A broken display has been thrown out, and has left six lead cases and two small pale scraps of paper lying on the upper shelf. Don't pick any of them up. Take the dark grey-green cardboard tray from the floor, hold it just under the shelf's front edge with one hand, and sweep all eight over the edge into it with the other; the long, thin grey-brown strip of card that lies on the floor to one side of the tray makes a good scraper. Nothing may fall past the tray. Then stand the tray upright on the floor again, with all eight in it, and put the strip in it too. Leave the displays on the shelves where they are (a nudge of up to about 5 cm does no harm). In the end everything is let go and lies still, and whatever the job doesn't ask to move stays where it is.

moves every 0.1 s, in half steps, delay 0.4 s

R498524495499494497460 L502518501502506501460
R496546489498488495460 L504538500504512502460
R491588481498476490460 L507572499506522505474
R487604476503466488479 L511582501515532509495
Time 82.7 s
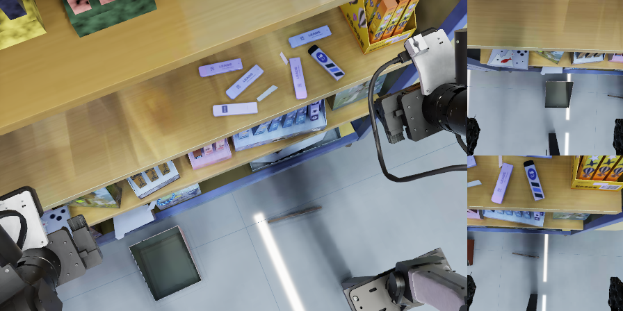C576 R562678318482587546591498540094 L434682266481589542591500541094

R480620473508456488488 L512592508523542513500
R475624477510450487500 L511594518528548515500
R473630483510446487500 L510598527530554516500
R471634486512444488500 L509602528531556519500
R470638488512444488500 L508602530535558521500
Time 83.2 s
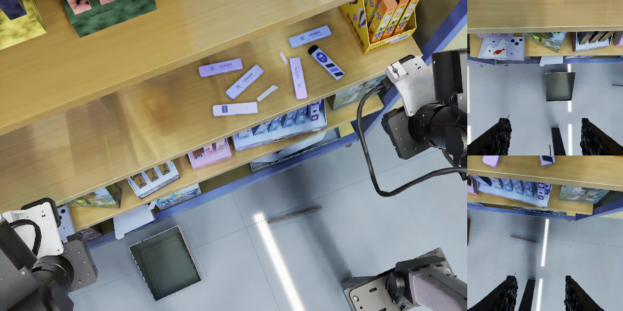C576 R563697313483592535587497549035 L435698263485591540594500534050

R470638488512444488500 L507602532536560521500
R468636492514444489500 L508600535536560521500
R469638495512444488500 L507598536536560521500
R471640495510448489500 L505600536535560521500
R472638498510450489500 L505602533534558518500
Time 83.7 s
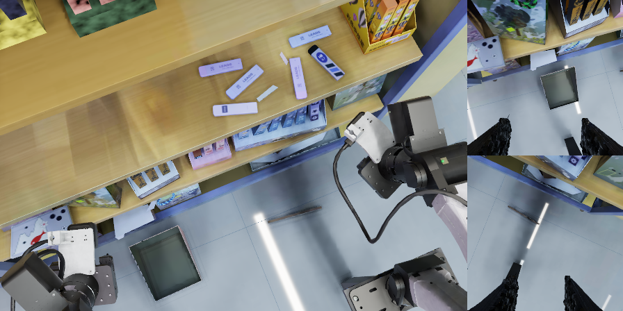C576 R560733303484596523565493576034 L439730261496587549600501506050

R473626505512456492500 L504592535534554518500
R470616512514458493500 L504584535535550521500
R469604519515464496500 L502574534535546521500
R468596521517466497500 L498568532534542518500
R471590520516470499500 L497566530532538517500
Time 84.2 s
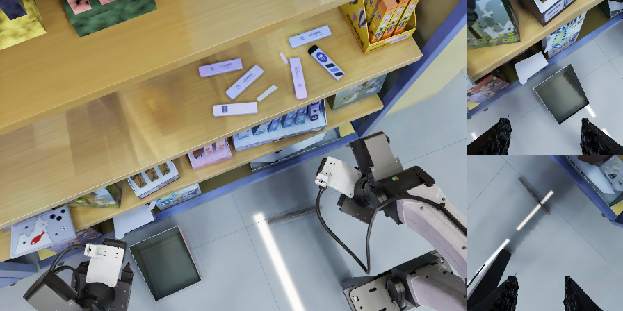C576 R557761295486598513539493592034 L442754261508583556598505479050

R473588516514470498500 L500564529530536516500
R474588514512472499500 L503566526528536515500
R473588510510472498500 L505568522527536513500
R470590512510472498500 L502572525527536513500
R466592517510470498500 L499574526527536513500
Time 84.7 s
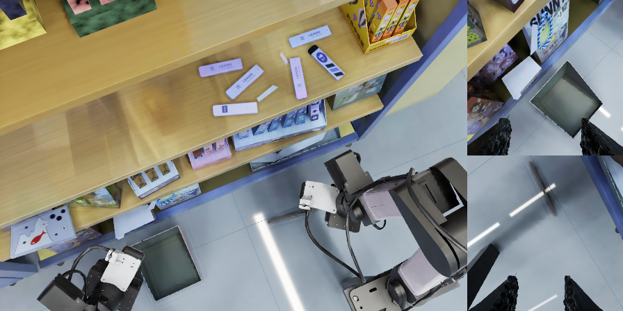C576 R555784293490599509518493598034 L443774263517579559590512458050

R464598516510470498500 L504582524528538511500
R469604510506468496500 L509590519526538510500
R473616501505466494500 L513598519525538507500
R476624495502466492500 L517602521523538507500
R475628497500468491500 L510588536521532503500
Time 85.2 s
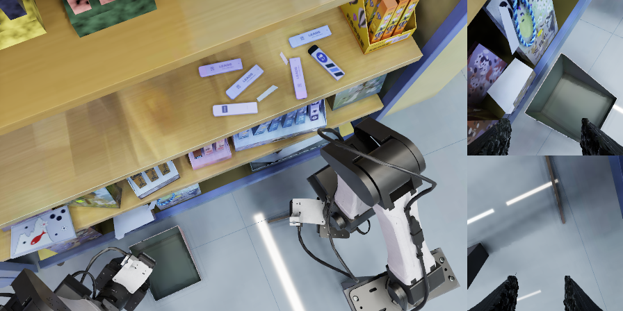C576 R552804290494600507501493600034 L445793264525576560580520443050

R472624503500470491500 L508572550516526499500
R473608516499478493500 L503552565513518495500
R475594526499486493500 L510544569510512489500
R486570520495492491500 L518534550503508484500
R500554504492494489500 L525528532499502479500
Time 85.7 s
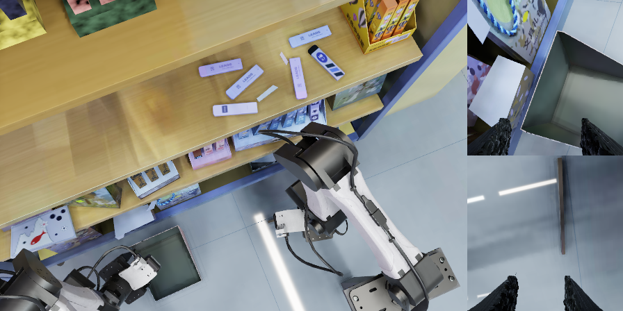C576 R546829291496600507481492598034 L442816269529573562565532431050

R523534480487496485500 L533516509495500478500
R533524467485498484500 L538512494495500478500
R536516461484498486500 L543510483493502477500
R532514464486498487500 L543510483495502478500
R531514466488498488500 L542508482495502478500
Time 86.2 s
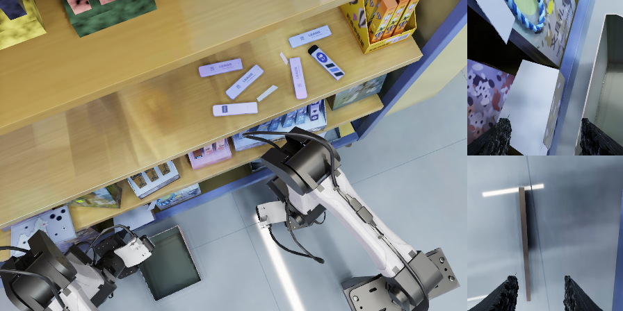C576 R536844301492599513475485596034 L436823282529571565558541430050

R530514468488498488500 L541508484495502478500
R527512471489498490500 L535506487495502482500
R517506482492500494500 L525502494497502488500
R508502493 L513498500501502494500
L504498500
